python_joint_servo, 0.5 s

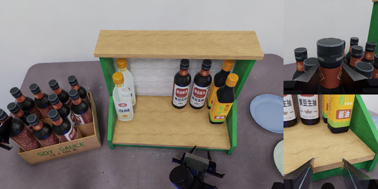R joints 51 92 28 26 67 35, 307 -167 95, 91 -33 -26, -34 -94 1, 40. L joints 54 83 46 40 74 -4, 336 477 273, 94 -33 -1, -33 -94 3, 28. Camera -21 3 871, 60 5 -80, 2 -100 -5
right.servo_j([0.898, 1.603, 0.482, 0.457, 1.178, 0.614])
right.gripper.move(0.040)
left.servo_j([0.941, 1.450, 0.802, 0.694, 1.285, -0.063])
left.gripper.move(0.028)

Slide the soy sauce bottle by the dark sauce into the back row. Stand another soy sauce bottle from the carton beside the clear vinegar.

left.servo_j([0.943, 1.372, 1.006, 0.450, 1.304, -0.069])
left.gripper.move(0.010)
